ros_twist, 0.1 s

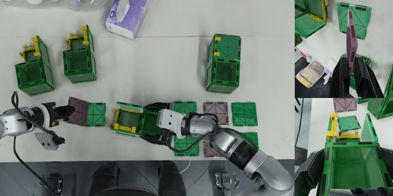R 245 -13 78, 13 90 -42, 99 -14 1, 81. L 267 196 93, 35 -51 -79, 1 84 -54, 6. Camera 123 -20 860, 24 1 -97, 4 -100 0

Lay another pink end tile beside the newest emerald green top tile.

right_twist: {linear: {x: 0.000, y: 0.000, z: 0.004}, angular: {x: 0.00, y: 0.00, z: 0.00}}
right_gripper: {position: 0.066}
left_twist: {linear: {x: -0.014, y: 0.118, z: -0.077}, angular: {x: -0.25, y: 0.03, z: 0.22}}
left_gripper: {position: 0.000}
